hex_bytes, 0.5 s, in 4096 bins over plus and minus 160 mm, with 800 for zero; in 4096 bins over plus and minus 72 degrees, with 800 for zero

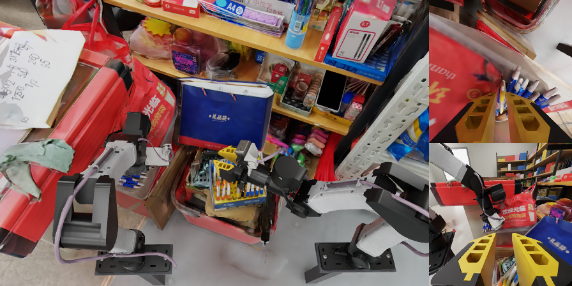R 15 759 376, -90 2 43, 43 1 90, 24. L -239 905 439, -17 94 29, 10 31 -95, 13. Camera 959, 0 87 49, 100 0 0

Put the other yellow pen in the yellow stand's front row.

800800800800800800BEB8227F67FD80180E80DDDD
